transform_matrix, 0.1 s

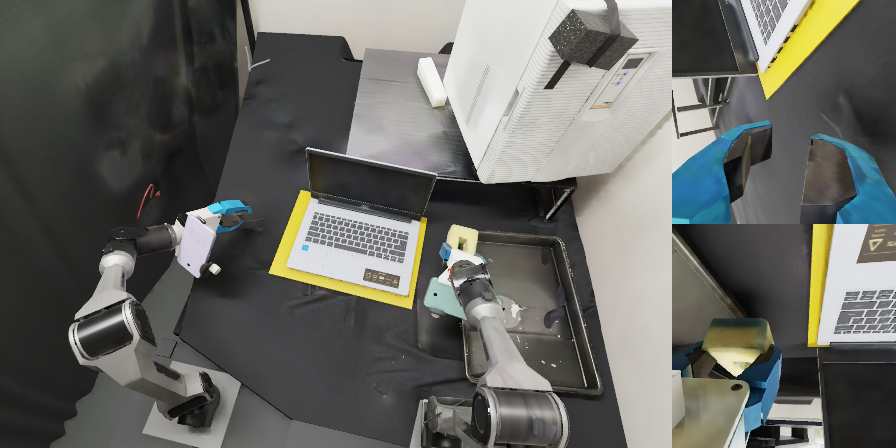R 379 -320 84, 59 -14 -80, 23 97 0, 59. L 448 240 90, 59 -60 -54, -38 38 -84, 28. Camera -111 -40 969, 53 3 -85, 8 -100 1
right matrix: -0.777 0.228 0.588 0.379 0.182 0.974 -0.137 -0.320 -0.603 0.000 -0.798 0.084; gripper: 0.059
left matrix: -0.713 -0.379 0.590 0.448 -0.701 0.383 -0.602 0.240 0.002 -0.843 -0.538 0.090; gripper: 0.028

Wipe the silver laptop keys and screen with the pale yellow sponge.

right matrix: -0.769 0.198 0.608 0.387 0.160 0.980 -0.117 -0.279 -0.619 0.007 -0.786 0.093; gripper: 0.018
left matrix: -0.712 -0.379 0.591 0.448 -0.702 0.382 -0.601 0.240 0.002 -0.843 -0.538 0.090
